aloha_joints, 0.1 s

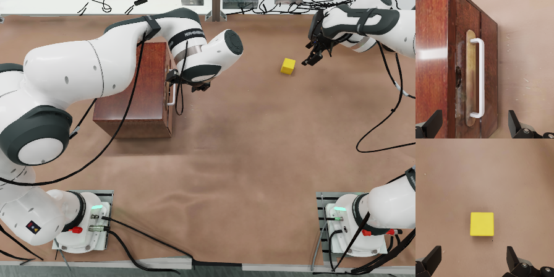R joints 0 26 8 -111 26 143 -85, 645 -385 133, 11 34 -93, 95 -32 0, 88. L joints -37 26 -17 -95 30 96 -63, 439 135 222, 16 49 -86, 1 -87 -50, 88. Camera -48 17 1042, 33 2 -95, 1 -100 -2
[-0.649, 0.454, -0.302, -1.659, 0.532, 1.682, -1.098, 0.99, 0.003, 0.452, 0.145, -1.935, 0.460, 2.501, -1.481, 1.00]

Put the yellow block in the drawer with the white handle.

[-0.654, 0.466, -0.305, -1.642, 0.544, 1.666, -1.108, 0.99, -0.009, 0.462, 0.157, -1.923, 0.475, 2.503, -1.498, 1.00]
